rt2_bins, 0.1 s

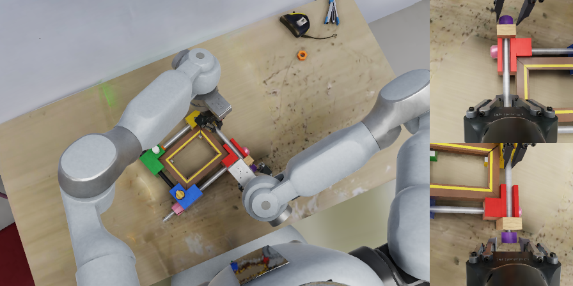R 269 -128 50, 31 -15 -94, 25 -94 23, 42. L 419 -91 46, -25 -7 -97, -28 96 0, 13. Camera 145 41 1239, 20 -9 -98, -42 -91 0

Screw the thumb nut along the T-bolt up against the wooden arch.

0 128 129 128 128 129 128 196 128 128 128 128 128 128 255
